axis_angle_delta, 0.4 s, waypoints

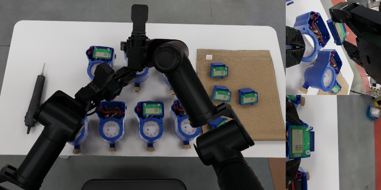R 619 -9 162, 58 -4 -81, -4 -100 2, 71. L 532 16 114, 64 -62 -45, -69 -72 -1, 0. Camera 146 1 958, 33 -2 -94, 1 -100 3

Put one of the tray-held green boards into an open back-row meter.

right position: -0.3 0.1 -2.0; rotation: -0.35 0.36 0.87 0.6; gripper: 6.0
left position: -0.1 0.1 -0.3; rotation: 0.75 0.66 0.03 0.3
